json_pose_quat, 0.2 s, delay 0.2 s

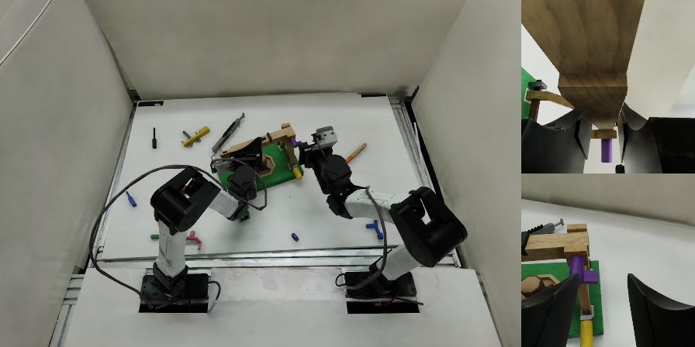R 394 -109 201, 97 25 1, 25 -97 2, 50. L 422 53 167, 100 3 2, -2 2 100, 24. Camera -191 23 964, 53 2 -85, -1 -100 -3
{"right": {"position": [0.394, -0.109, 0.201], "rotation": [0.081, -0.698, -0.098, -0.704], "gripper": 0.050}, "left": {"position": [0.422, 0.053, 0.167], "rotation": [0.502, 0.483, 0.509, 0.506], "gripper": 0.024}}

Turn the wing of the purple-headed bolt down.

{"right": {"position": [0.387, -0.090, 0.200], "rotation": [0.114, -0.696, -0.130, -0.697]}, "left": {"rotation": [0.502, 0.482, 0.509, 0.506], "gripper": 0.000}}
